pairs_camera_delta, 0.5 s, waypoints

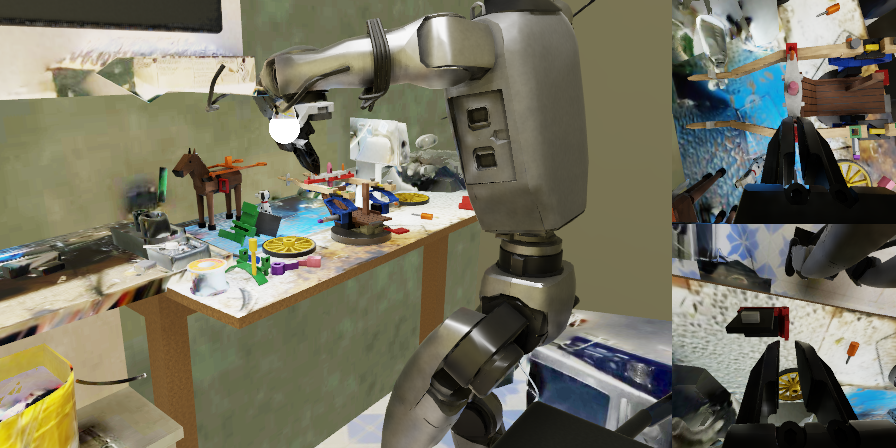R 277 -91 1123, -3 97 26, -52 21 -83, 14. L -39 -100 990, 44 73 53, 56 23 -79, 4. Camera 302, 0 -96 -29

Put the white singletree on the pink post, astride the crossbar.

R: position x=+0 y=+0 z=+1 rotation rx=+0.2 ry=+0.1 rz=+0.1 grip=+1 | L: position x=+1 y=-6 z=+0 rotation rx=-2.5 ry=+0.5 rz=+0.7 grip=-4
